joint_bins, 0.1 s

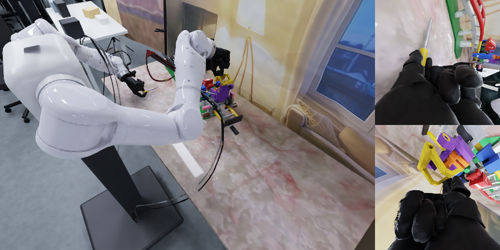R joints -35 -83 45 -82 -86 11 71, 596 -37 305, 4 11 -99, -97 24 -2, 9, tips -8 -140 175, -8 -162 177, -18 -134 104, -4 -136 98, 14 -135 95. L joints 71 -23 -33 -62 130 26 67, 369 388 27, 44 1 -90, 3 -100 0, 14, tips 16 142 191, 14 167 179, 1 131 108, 14 131 99, 30 132 94. Camera 39 -550 773, 39 54 -75, 81 -59 0

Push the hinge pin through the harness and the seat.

128 128 128 128 128 128 128 0 128 128 128 128 128 128 128 128 128 128 128 128 128 128 128 125 126 128 132 129 128 132 0 128 128 128 128 128 128 128 128 128 128 128 128 128 128 128
